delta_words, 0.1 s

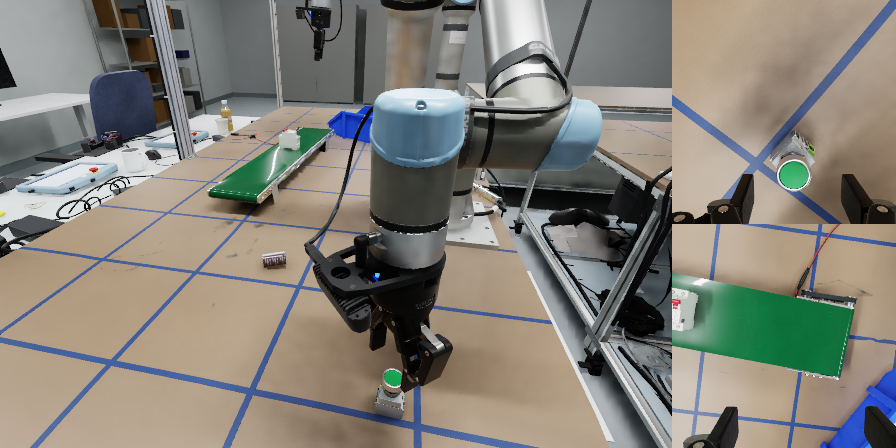R -70 87 1487, -9 100 4, 7 -3 100, 88. L 73 364 286, 0 100 0, -47 0 88, 64. Camera 458, 0 49 87, 100 0 0

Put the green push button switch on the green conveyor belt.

R right 0 L down 6 tipaway 0 close 8
